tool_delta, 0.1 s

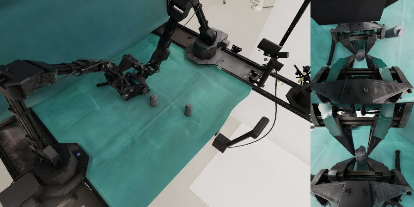R -148 752 617, -67 34 -66, -70 1 72, 34. L -148 714 618, 24 95 19, 65 -1 -76, 34. Camera 775, 0 80 60, 100 0 0

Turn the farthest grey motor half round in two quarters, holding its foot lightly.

R499499500500500500499 L496502499506500481489
